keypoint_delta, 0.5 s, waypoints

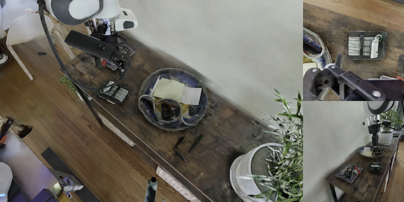R -141 554 399, -8 98 -18, -90 1 43, 88. Camera 728, 0 89 45, 100 -1 0

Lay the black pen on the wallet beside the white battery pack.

done
